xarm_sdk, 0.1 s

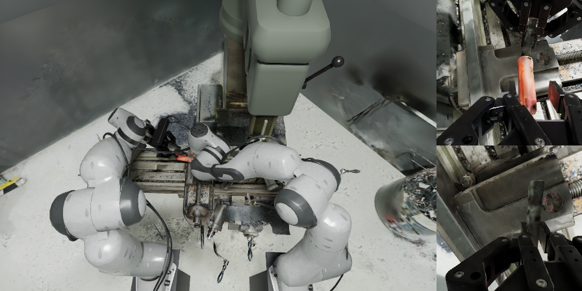R 457 122 176, 9 5 -99, -91 40 -6, 16. L 483 233 241, -6 -65 -76, -98 20 -9, 43. Camera -86 24 1263, 51 1 -86, 3 -100 1
right.set_servo_cartesian([456.6, 122.0, 175.6, -176.5, 4.7, -113.6])
right.set_gripper_position(155)
left.set_servo_cartesian([482.8, 233.1, 240.8, -173.1, -40.1, -106.0])
left.set_gripper_position(417)

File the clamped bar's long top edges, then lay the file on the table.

right.set_servo_cartesian([460.0, 128.6, 175.9, -176.6, 4.4, -113.4])
right.set_gripper_position(0)
left.set_servo_cartesian([484.1, 232.4, 236.9, -173.7, -41.4, -104.1])
left.set_gripper_position(423)
